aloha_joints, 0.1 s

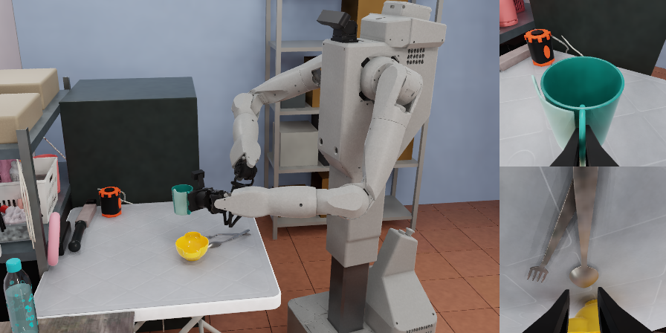R joints -60 -34 97 98 63 22 56, 534 -11 72, 35 11 -93, -26 97 2, 23. L joints 26 16 -31 -73 13 9 51, 668 -57 177, 28 -92 -27, -96 -29 -1, 5. Camera 1050 1641 931, -32 -88 -34, -94 34 0
[0.449, 0.271, -0.546, -1.272, 0.227, 0.151, 0.885, 0.05, -1.051, -0.602, 1.693, 1.703, 1.105, 0.389, 0.980, 0.26]

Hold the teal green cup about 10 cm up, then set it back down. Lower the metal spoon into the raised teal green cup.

[0.449, 0.271, -0.546, -1.272, 0.227, 0.151, 0.885, 0.00, -1.009, -0.571, 1.703, 1.632, 1.138, 0.397, 0.938, 0.27]
